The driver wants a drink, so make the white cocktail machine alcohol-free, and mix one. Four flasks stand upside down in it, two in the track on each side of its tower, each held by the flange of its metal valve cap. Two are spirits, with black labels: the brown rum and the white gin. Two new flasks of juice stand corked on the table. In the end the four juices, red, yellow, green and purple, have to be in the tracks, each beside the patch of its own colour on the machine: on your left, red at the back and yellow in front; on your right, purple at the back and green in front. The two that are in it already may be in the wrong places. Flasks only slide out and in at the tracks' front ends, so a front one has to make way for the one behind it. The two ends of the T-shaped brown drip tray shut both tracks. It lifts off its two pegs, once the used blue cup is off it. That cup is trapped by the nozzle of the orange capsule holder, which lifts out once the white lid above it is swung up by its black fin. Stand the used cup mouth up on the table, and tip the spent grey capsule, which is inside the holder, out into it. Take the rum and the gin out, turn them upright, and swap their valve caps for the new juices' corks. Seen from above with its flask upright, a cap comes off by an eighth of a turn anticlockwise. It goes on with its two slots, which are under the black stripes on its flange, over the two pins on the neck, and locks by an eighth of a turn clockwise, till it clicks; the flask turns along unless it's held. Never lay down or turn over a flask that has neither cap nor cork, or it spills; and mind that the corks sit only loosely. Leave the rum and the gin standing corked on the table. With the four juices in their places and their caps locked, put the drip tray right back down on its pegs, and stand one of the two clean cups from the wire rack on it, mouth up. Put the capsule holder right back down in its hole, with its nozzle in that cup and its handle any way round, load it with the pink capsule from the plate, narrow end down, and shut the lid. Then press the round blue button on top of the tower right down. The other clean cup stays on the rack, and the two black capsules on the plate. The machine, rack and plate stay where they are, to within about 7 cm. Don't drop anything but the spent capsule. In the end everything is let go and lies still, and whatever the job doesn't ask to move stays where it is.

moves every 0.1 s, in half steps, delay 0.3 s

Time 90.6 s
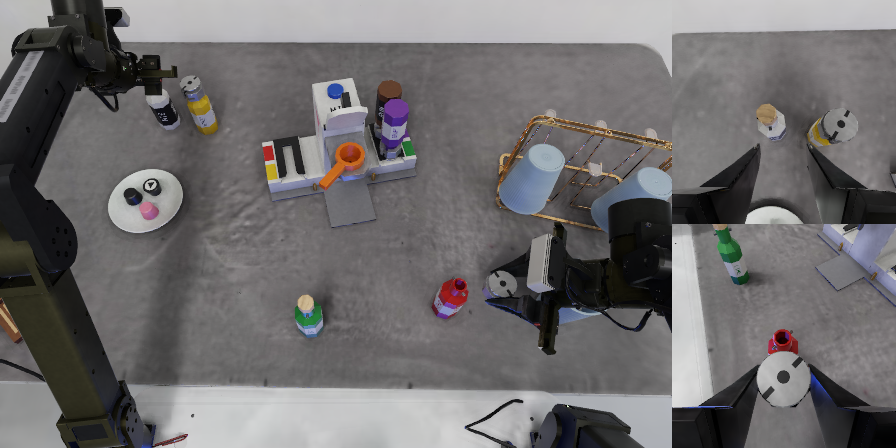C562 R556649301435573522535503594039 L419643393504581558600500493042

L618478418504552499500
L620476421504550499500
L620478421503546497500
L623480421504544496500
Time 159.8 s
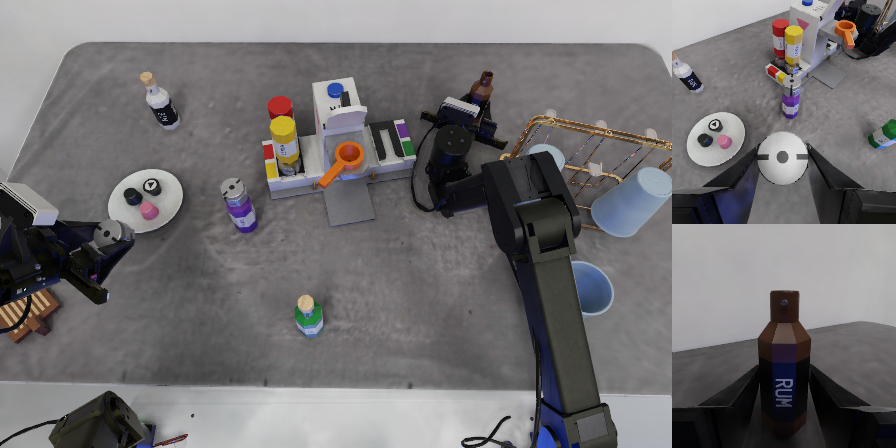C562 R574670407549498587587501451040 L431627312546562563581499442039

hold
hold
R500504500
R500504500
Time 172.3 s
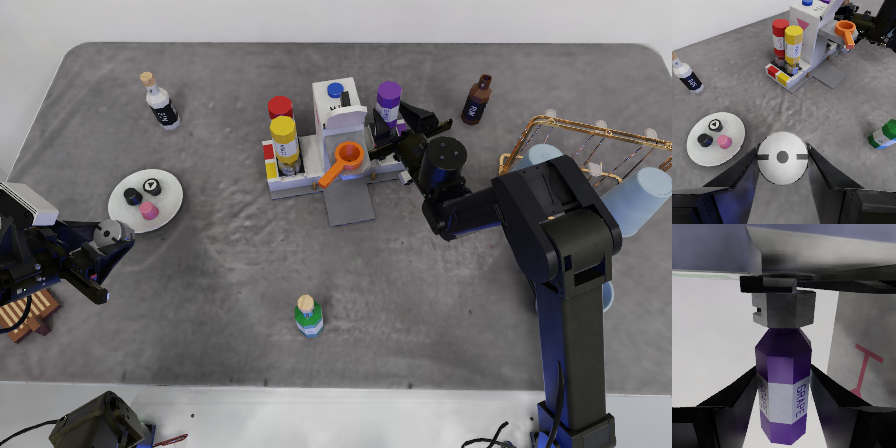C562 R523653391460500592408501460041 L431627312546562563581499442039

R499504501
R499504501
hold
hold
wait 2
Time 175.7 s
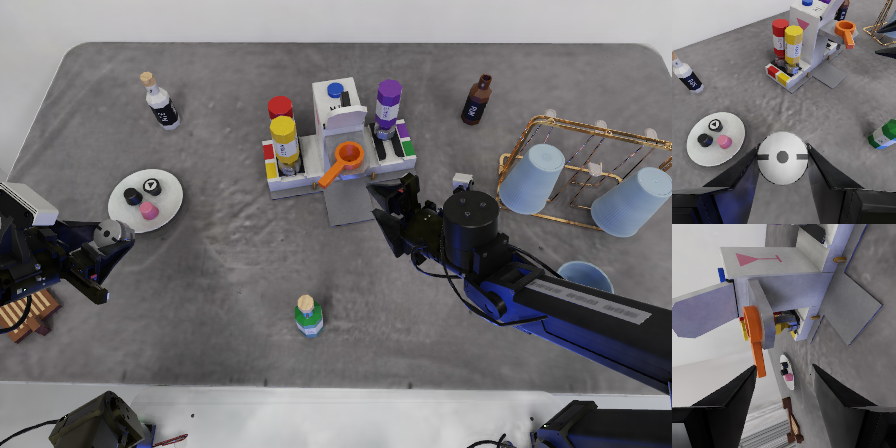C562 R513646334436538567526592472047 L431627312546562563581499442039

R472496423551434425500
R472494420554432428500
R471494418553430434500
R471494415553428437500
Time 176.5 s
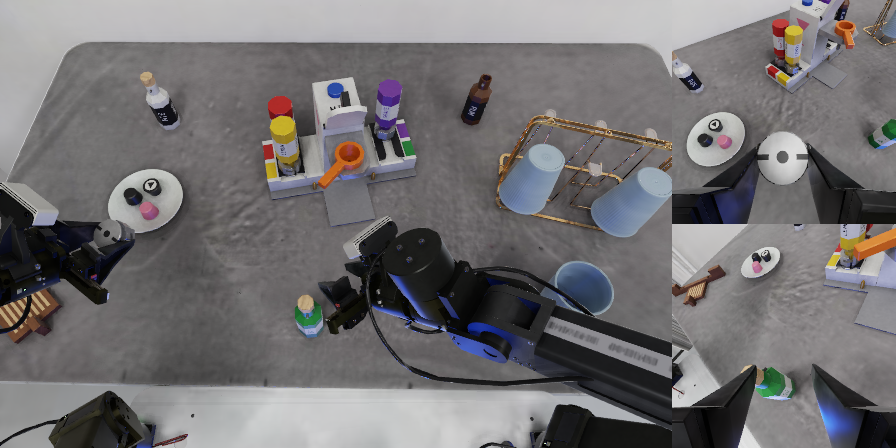C562 R499643301435565539568529567047 L431627312546562563581499442039

R498494489516484488500
R499494499509494495500
R500492506
R500492506
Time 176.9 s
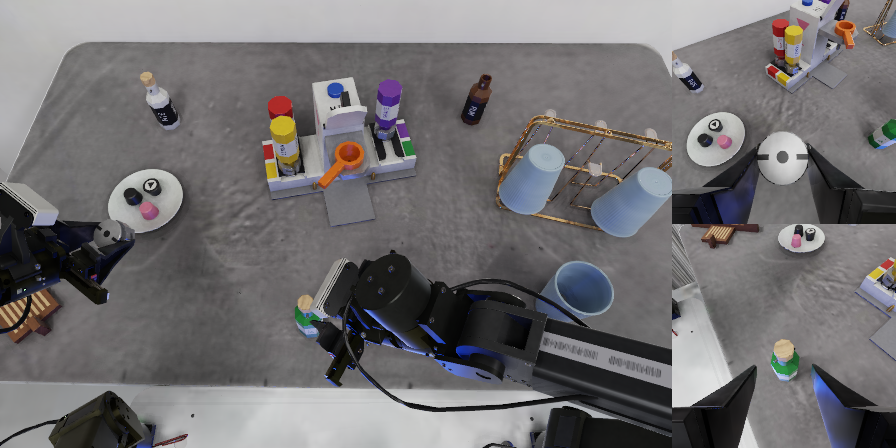C562 R496643292437571532549504587047 L431627312546562563581499442039

R501492504
R501492504
R501492504
R500494503
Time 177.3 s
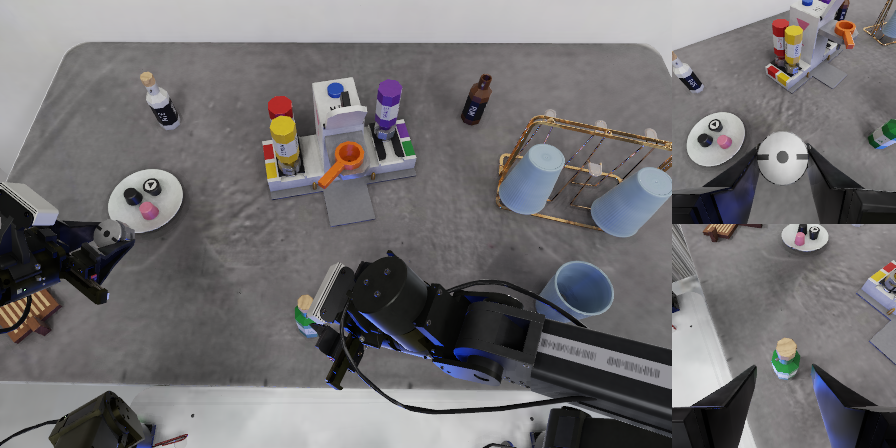C562 R496643292438572533548501588047 L431627312546562563581499442039

hold
hold
hold
R488514508
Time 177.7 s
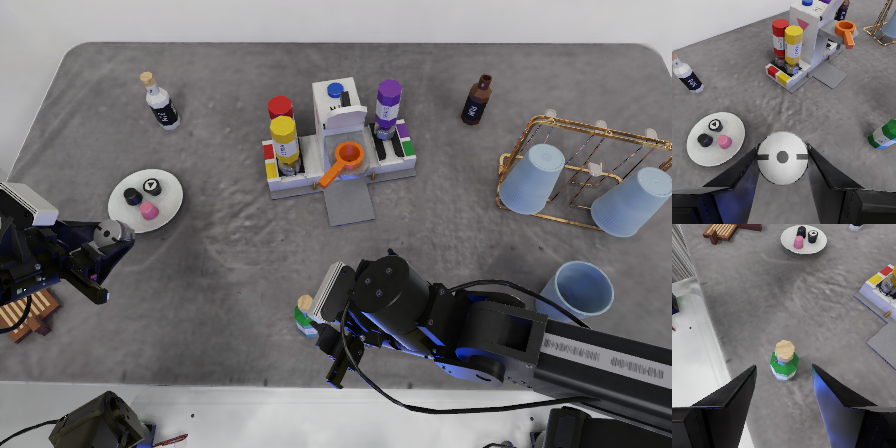C562 R496642293438571533548500588047 L431627312546562563581499442039

R475526515
R467532517
R468530516
R471526513
R474522510
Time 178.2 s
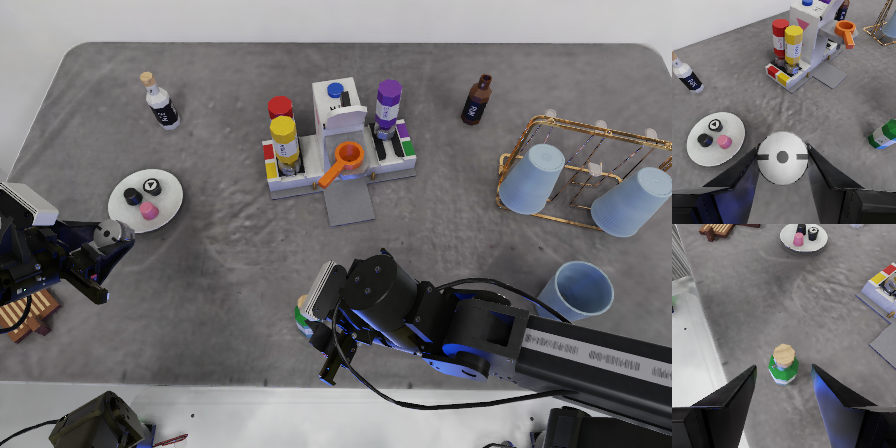C562 R494646294439572533548500588047 L431627312546562563581499442039

R484512506
R491504503
R497500500500500503460
R497500500500500503460
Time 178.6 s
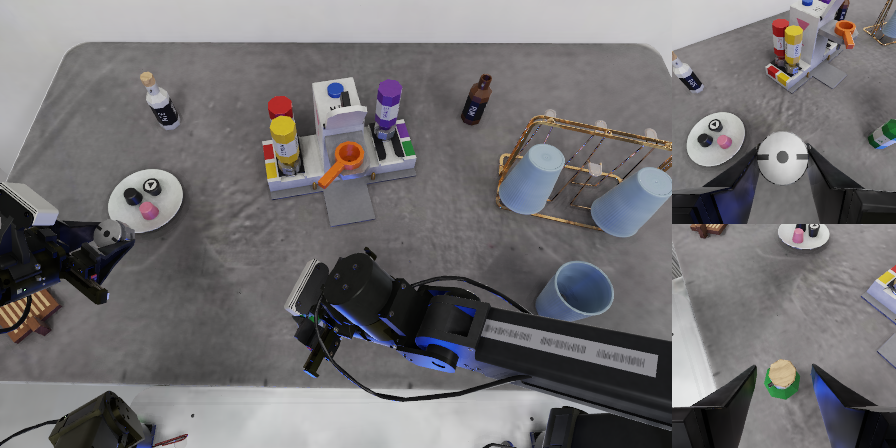C562 R490651297439572534548500588047 L431627312546562563581499442039

R499502499499500501469
R497502497500500500479
R499500499500500500479
R499500499500500500479
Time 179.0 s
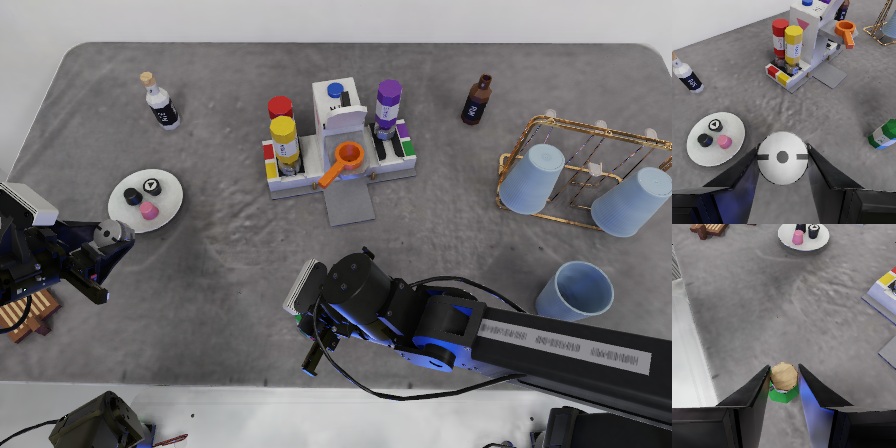C562 R489651297438571534548500588022 L431627312546562563581499442039

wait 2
R500486500
R500472500
R504464504 L524510491497512503490
R508466509500504500490 L549520482494524505490
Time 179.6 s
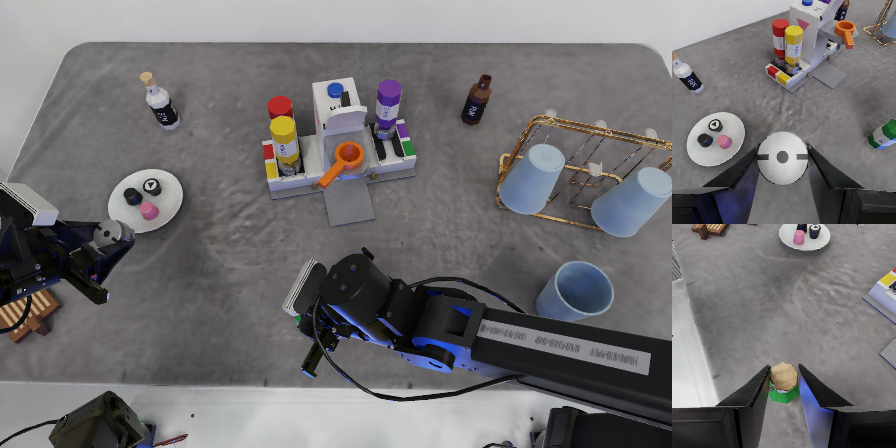C562 R489651297438571534548500588022 L431627312546562563581499442039

R533474538499512499490 L577534472491540508490
R553478566499520499490 L595544464490548512490
R570480590499526499490 L603548461491552517490
R577478598499528499490 L603546464492552518490
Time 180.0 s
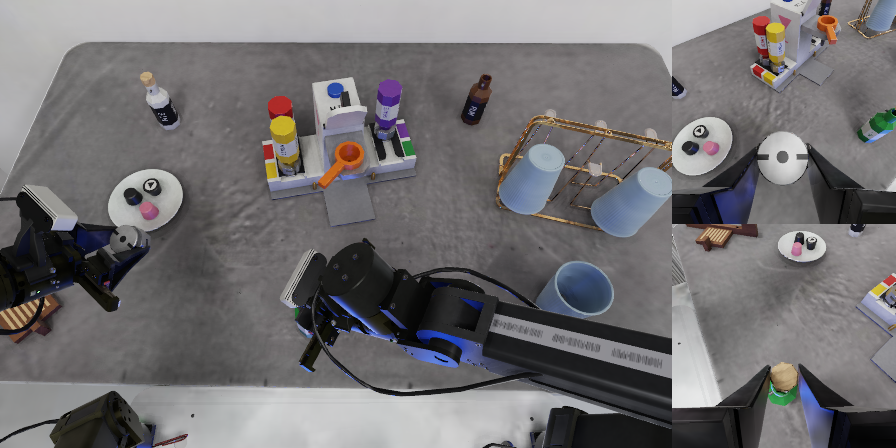C562 R489644299438570535550500587022 L438629310552564556574499433039

R581480602499528499490 L602546466494550517490
R581484602499528499490 L600548467494550517490
R580492601497528497490 L586540475498542515490
R581494599497526497490 L574534480501534513490
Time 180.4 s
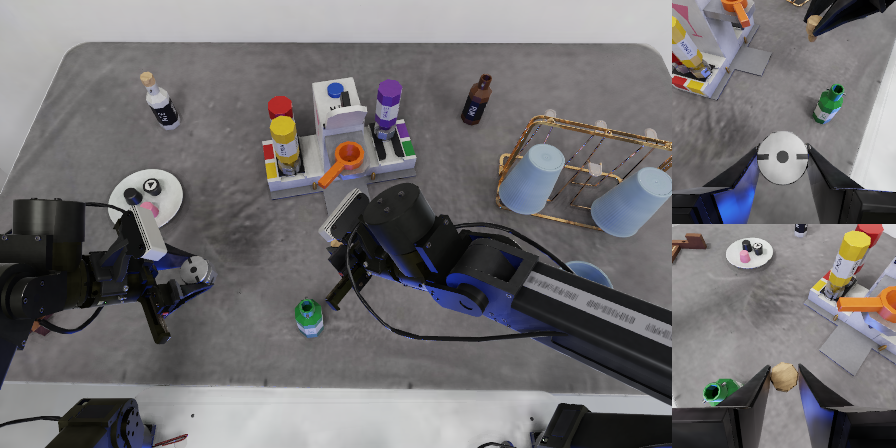C562 R503639317446570547566500575022 L459638301562573529543499410039

R581498599499526499490 L554524488501524510490
R581502599499526499490 L538516494501518507490
R583504601500526500490 L518506502504508504490
R583504601500526500490 L507500505
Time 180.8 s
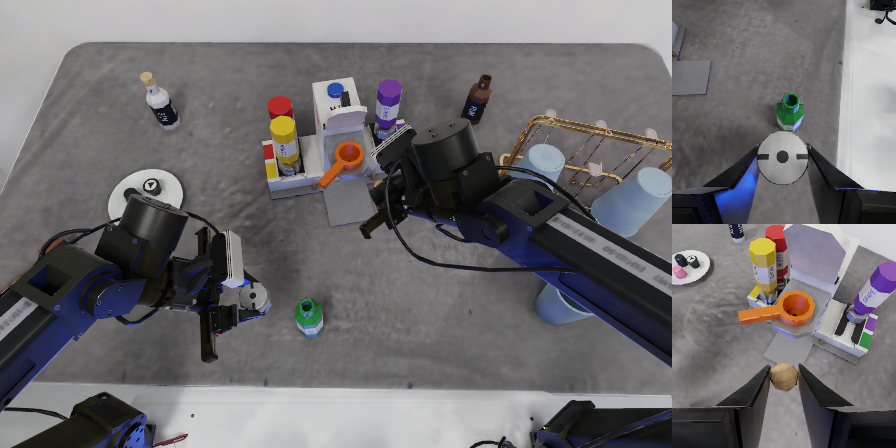C562 R519637338457571557580500560022 L476646295561579508514499401039

R584506599500526500490 L501498507
R585508598500526500490 L500498506
R587510597500528500490 L500498506
R590510597501528501490 L500498506
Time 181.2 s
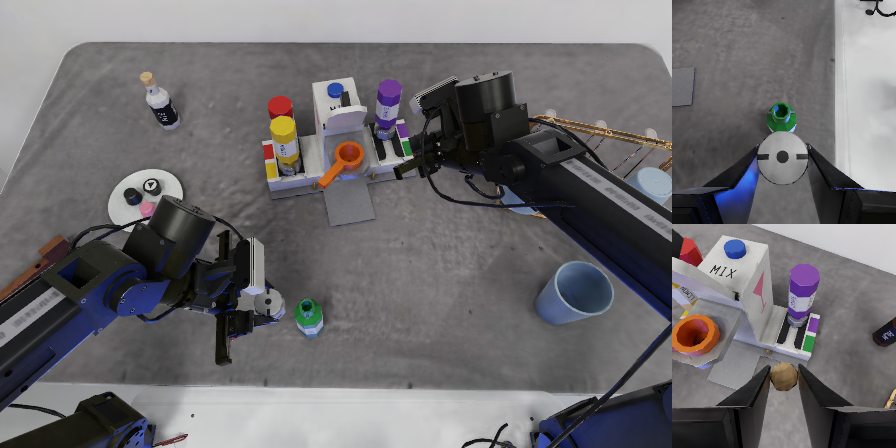C562 R536638359470571564590500543022 L479647294560580505509499400039

R593512594500530500490 L501498504
R594512593500532500490
R586512581499530501490
R579514571497526500490
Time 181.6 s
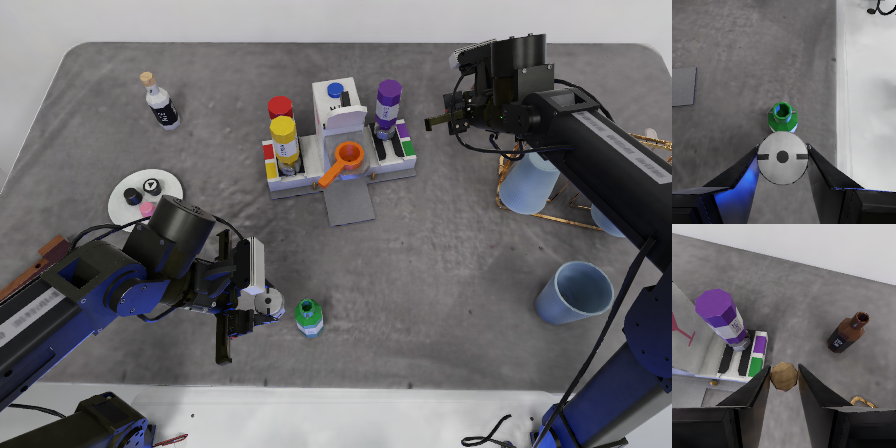C562 R553640378482570569597500526022 L479647294559580505509500400039

R558514550496520501490
R541514533496516501490
R519510515497508500490
R508508503
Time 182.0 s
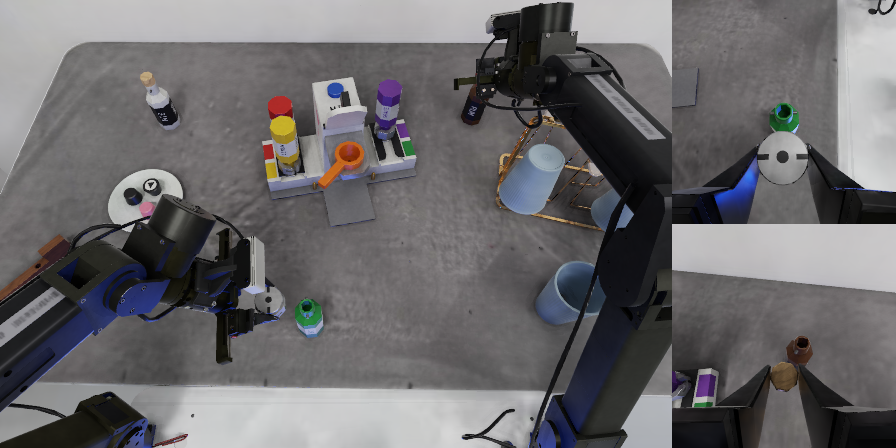C562 R570641395495570572600500508022 L479647294559580506509501400039

R501508499
R501508499
R501506499
R501508499
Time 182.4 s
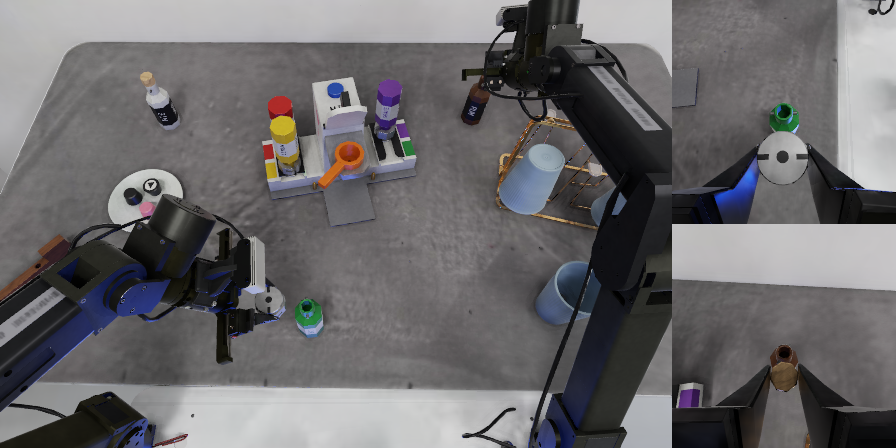C562 R573642398498570571600500503022 L479647294559580506509501400039

R501506499
R501504499
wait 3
R499506523496500501490
R500512544493500501490
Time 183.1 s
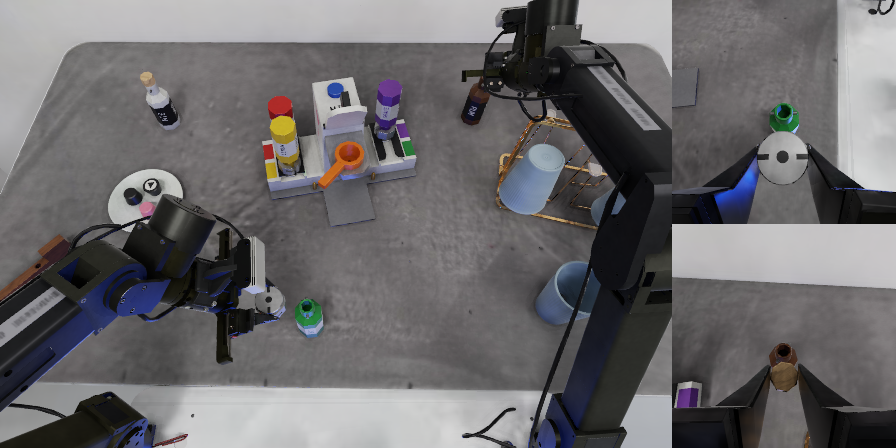C562 R573643397498571571600500503022 L479647294559580506509501400039

R500518544490500501490
R497518535490500501490
R498510518493500501490
R500506503
R499510499
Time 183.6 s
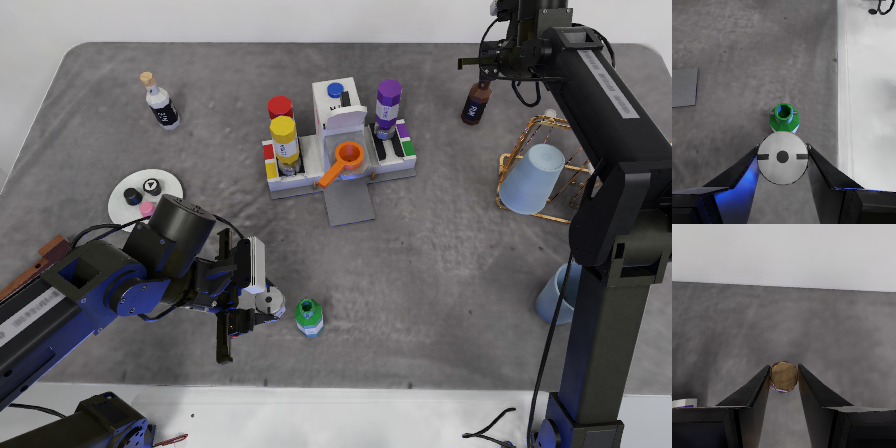C562 R573644405498572569600500502022 L479647294559580506509501400039

R497516500
R499522501
R500518503
R501516501
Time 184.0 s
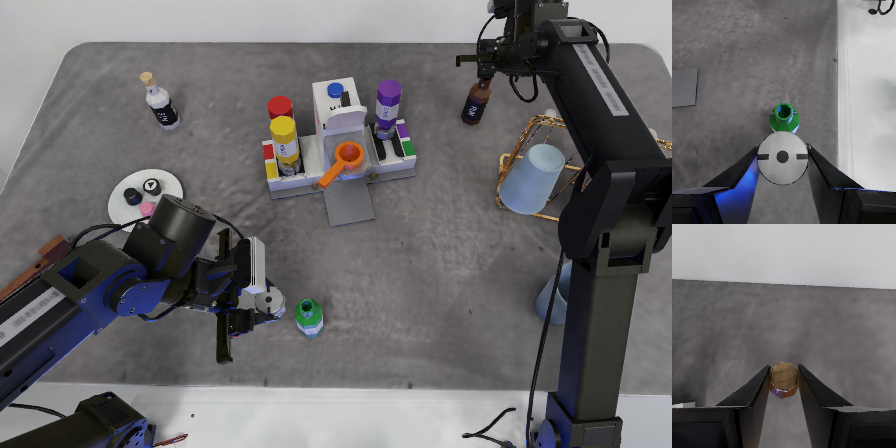C562 R573647407499575566600500502022 L479647294559580506509501400039

R500512503
R499504501
hold
hold
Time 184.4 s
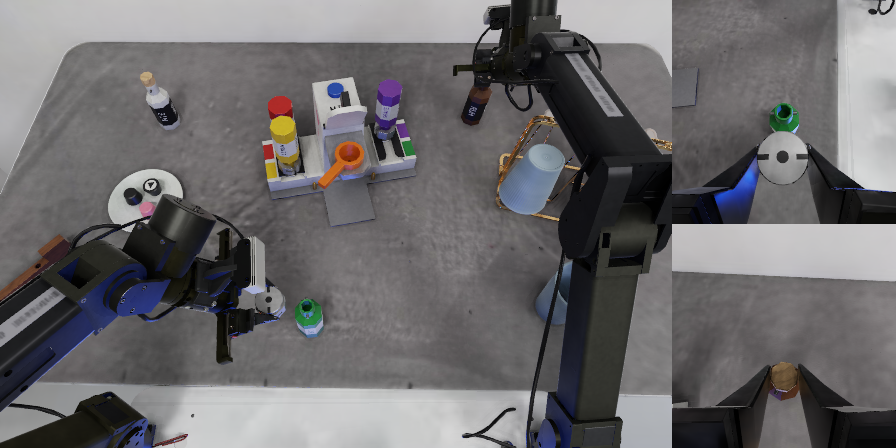C562 R573651407499575566600500502022 L479647294559580506509501400039

hold
hold
hold
R499502499500498500521
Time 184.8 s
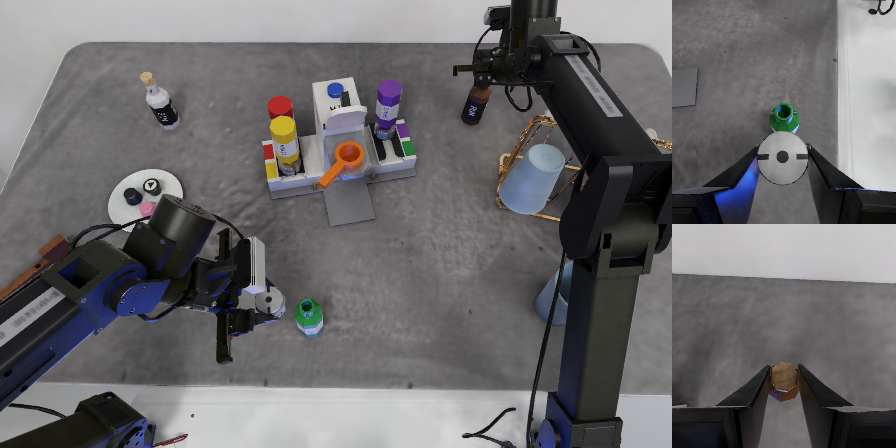C562 R573651407499574567600500502022 L479647294559580506509501400039

R500502497500500500521
R500502500500500500516
R500494503
R500492503
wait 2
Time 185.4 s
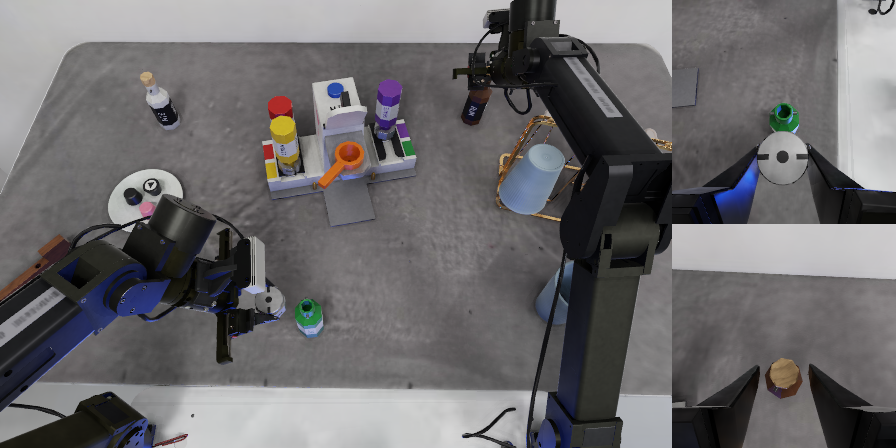C562 R573652407499575566600500502042 L479647294559580506509501400039

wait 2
R500474489
R501452475
R479452460501496499500
R457472450503492500500
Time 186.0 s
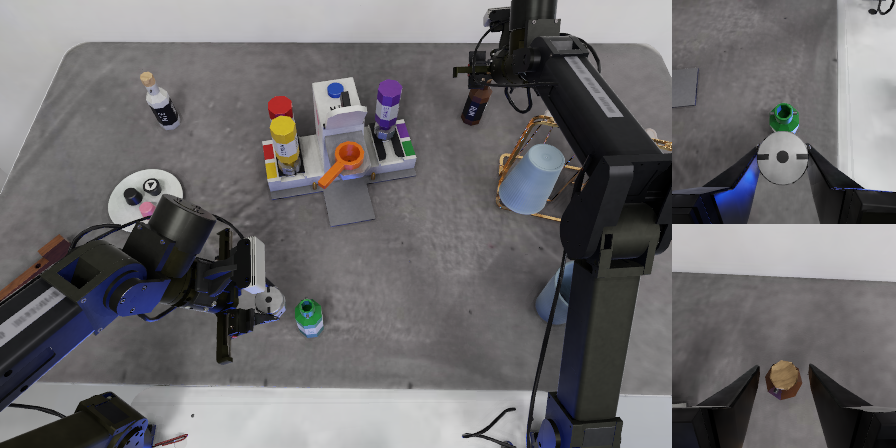C562 R573651407499574567600500502042 L479647294559580506509501400039

R420496435506488500500
R400502424513484502500
R397500418518484502505
R403498416518484502505
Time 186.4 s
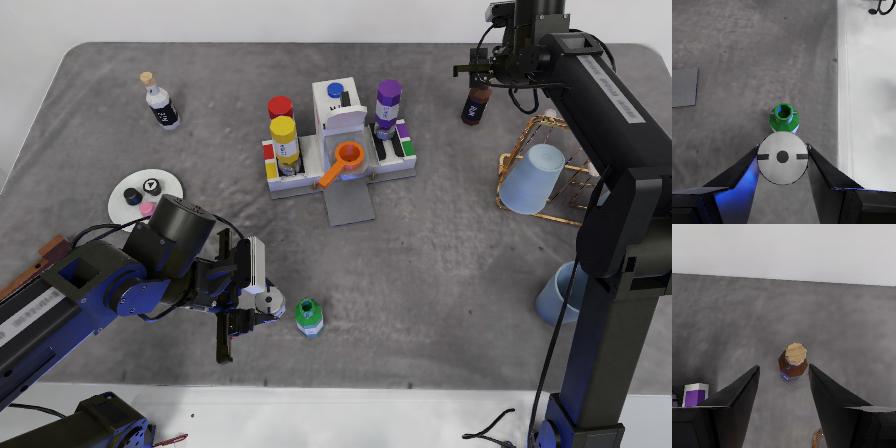C562 R568644398496573568600500505042 L479647294559580506509501400039

R411504410518486502505
R416510403517486503500
R426516400514486503500
R432518397514488503500
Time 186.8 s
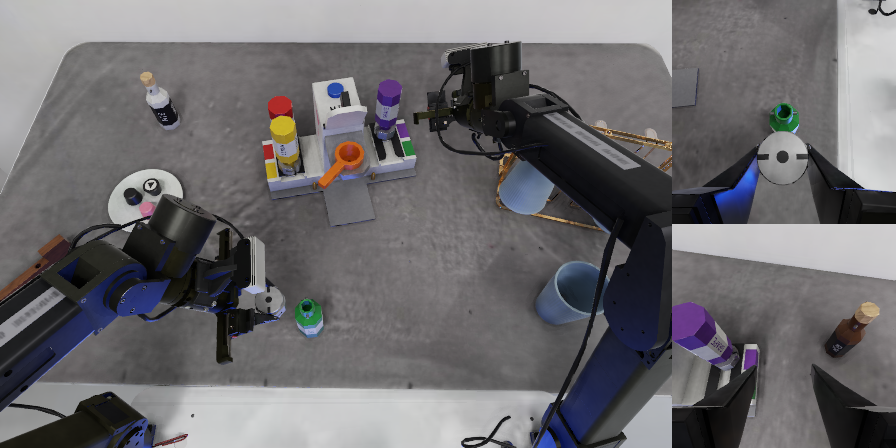C562 R550645382488569572599501516046 L479647294559580506509501400039

R438522392514488503500
R440524389513488505500
R448526388511486506506
R452528386511486506506
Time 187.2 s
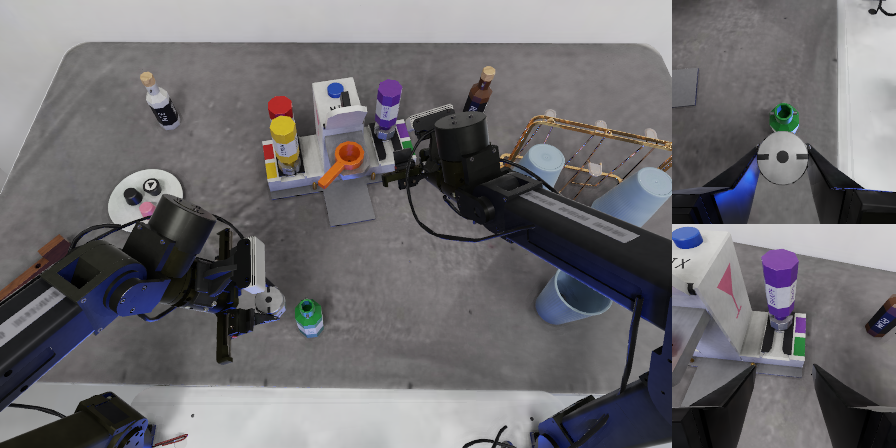C562 R533651358477562575596500529048 L479647294559580506509501400039

R455530387511486506505
R456530385511486506500
R456530385511486506500
R456530385511484506500
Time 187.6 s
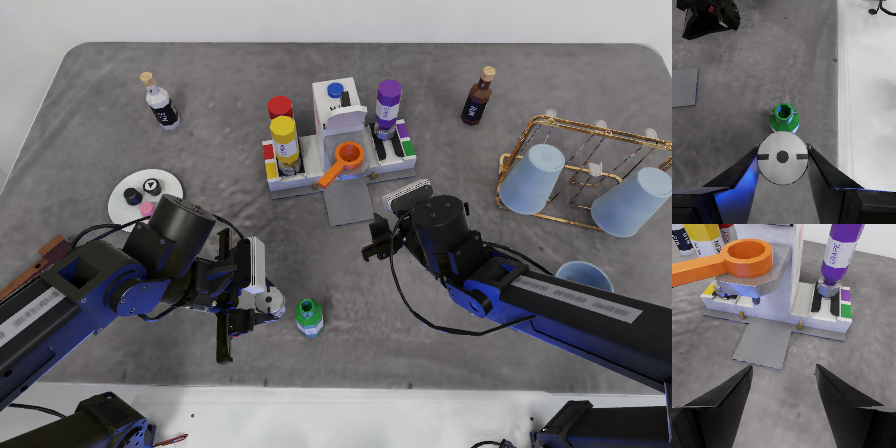C562 R523657334467557575591500540054 L479647294559580506509501400039

R452526386510480507500
R446522386510476510500
R440510406510470510500
R436500425511468512500
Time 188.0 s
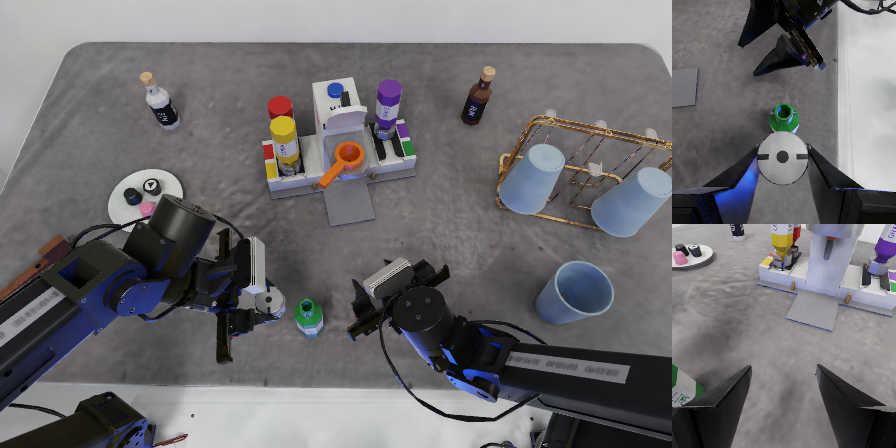C562 R513665310455552573585499553055 L479647294559580506509501400039

R445488455510472510500
R456486473507474507500
R476490489504486504500
R490496495501494501500
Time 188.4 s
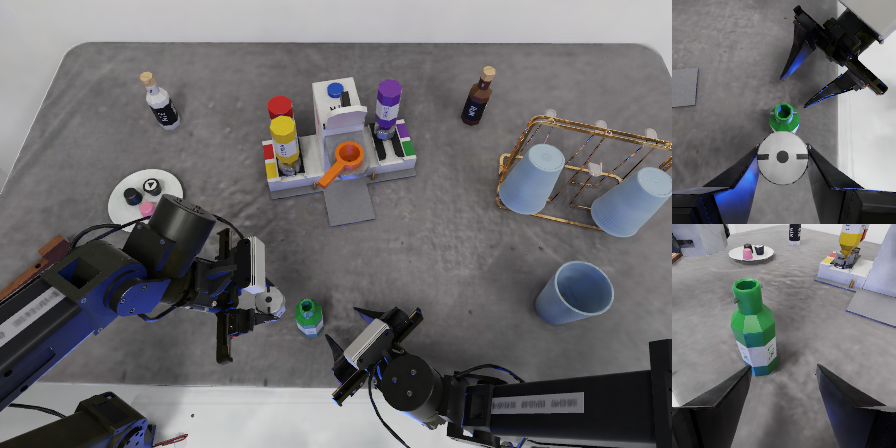C562 R501668292438545564572501570055 L479647294559580506509501400039

hold
hold
hold
hold
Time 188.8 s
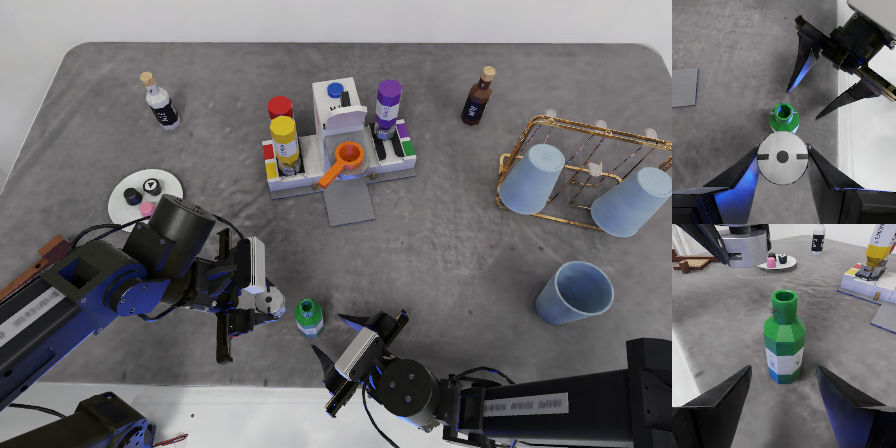C562 R497666290431542559566501575055 L479647294559580506509501400039

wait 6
R488508514501498499500
R475516526
R466516528
R464512526
R467510523
R471508522
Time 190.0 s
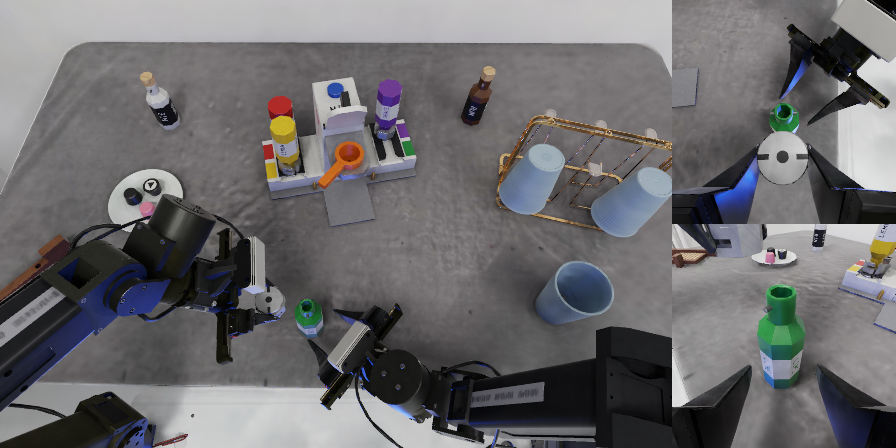C562 R495669293432544559565500576055 L479647294559580506509501400039

R484502512
R493498504
R497496500501498501460
R499498501501500501460
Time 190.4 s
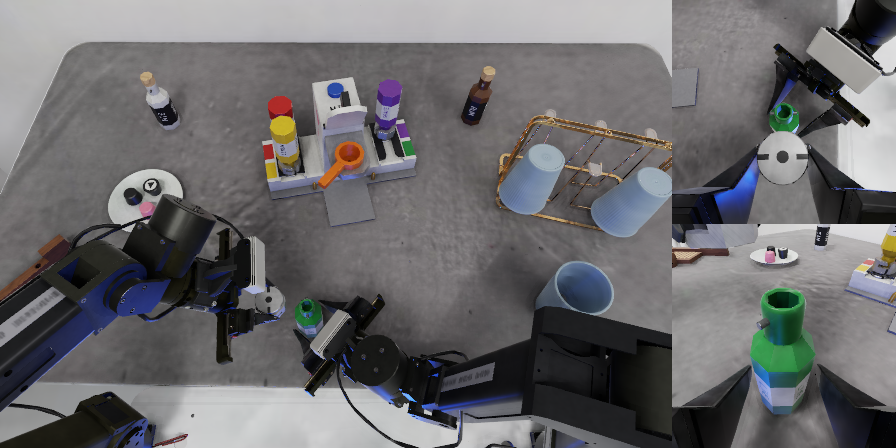C562 R489672297432543559565500576055 L479647294559580506509501400039

R499498501501500501460
R499498501501500501461
R499498501500500500461
R500498500500500500461
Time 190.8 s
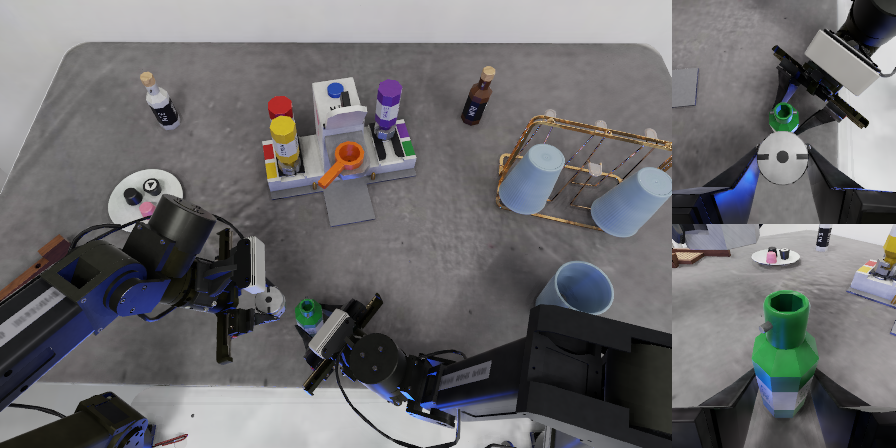C562 R489672298431543558564500576040 L479647294559580506509501400039

hold
hold
hold
hold
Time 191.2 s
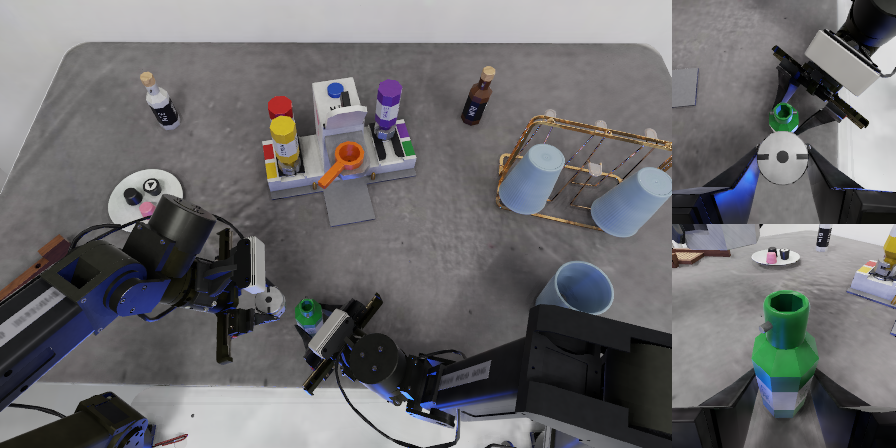C562 R489672298431543558564500576040 L479647294559580506509501400039

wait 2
L515502502
L534506504
L545506507500498497490
L545506510
L539504510
L535502508
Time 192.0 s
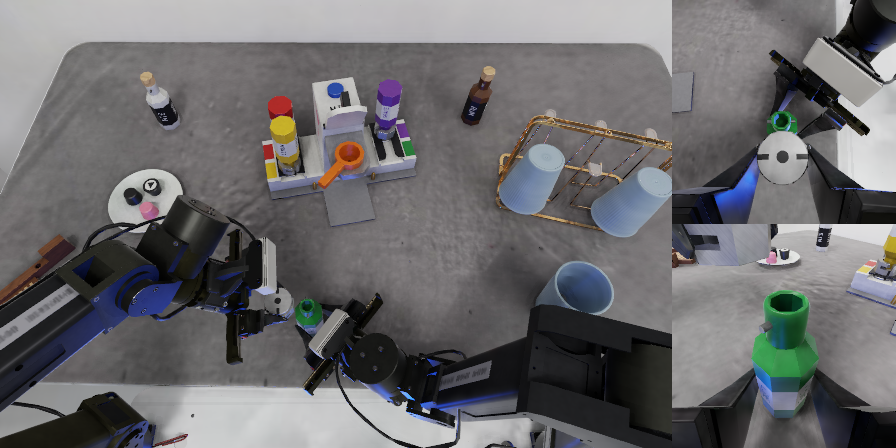C562 R489672298431543558564500576040 L482648294559581505508500400039

L520500506
L507500505
hold
hold
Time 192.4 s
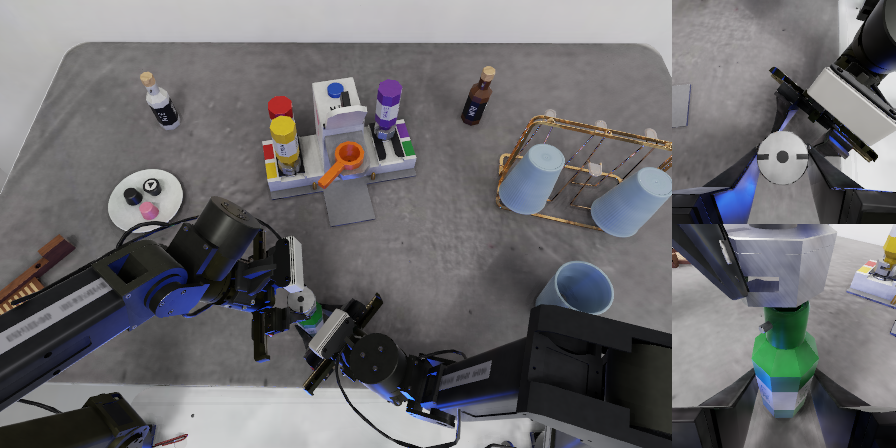C562 R489672298431543558564500576040 L490649295560580505508500400039

L500508503
L501518501
L501526501
L501526501
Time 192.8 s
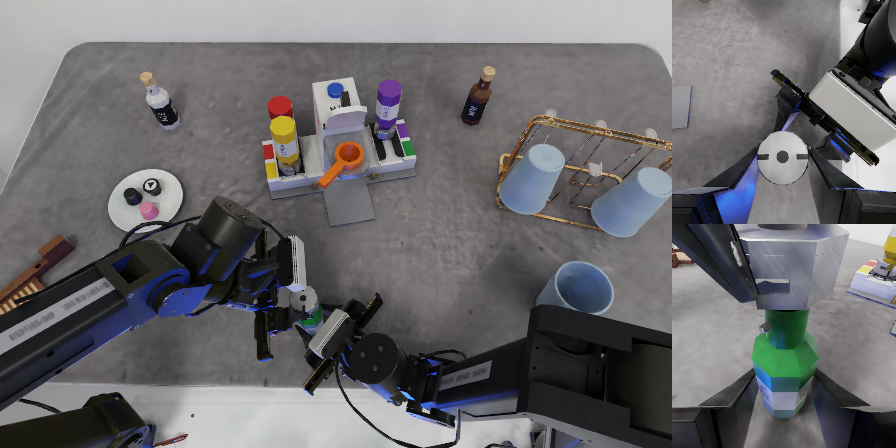C562 R489672298431543558564500576040 L491649295560580506509500400039

L500524503
L499526501
L499516501
L499508501
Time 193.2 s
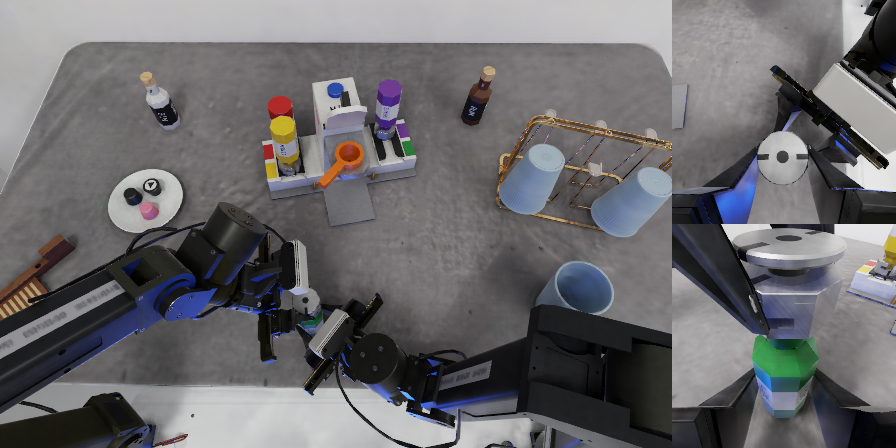C562 R489672298431543558564500576040 L491653296560580506509500400039

L499506501
L497506500
L497506500
L497506500
